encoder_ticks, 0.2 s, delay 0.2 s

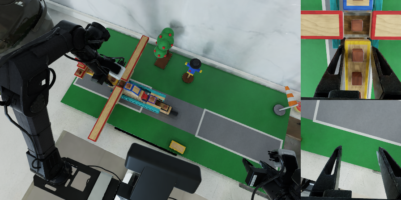R joints 3 58 -42 23 5 -7, 251 -304 203, 51 11 -85, 21 -98 0, 49. L joints -4 108 -104 66 -19 89, 370 247 157, -1 -36 -93, -100 6 -1, 31. Camera 179 19 740, 27 10 -96, 35 -94 0
2082,2706,1568,2311,2101,1968,49,2001,3279,862,2801,1832,3059,31

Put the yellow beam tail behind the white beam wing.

2082,2706,1568,2311,2101,1968,49,2000,3283,865,2794,1831,3057,0
